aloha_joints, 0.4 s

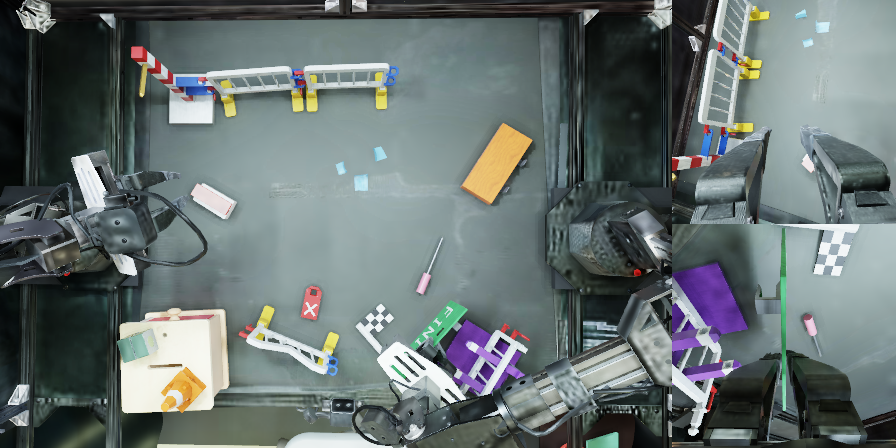R joints 31 17 -3 -7 92 -14, -170 -141 135, 27 -19 -94, 68 73 5, 3. L joints -12 -47 43 36 62 -27, 67 224 252, 39 -59 -70, -92 -22 -33, 22. Camera 8 -8 853, 2 3 -100, 0 -100 -3
[-0.216, -0.814, 0.754, 0.627, 1.080, -0.475, 0.34, 0.549, 0.303, -0.046, -0.127, 1.602, -0.237, 0.04]

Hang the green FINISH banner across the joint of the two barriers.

[-0.216, -0.814, 0.754, 0.627, 1.080, -0.475, 0.35, 0.520, 0.314, -0.073, -0.119, 1.604, -0.186, 0.00]
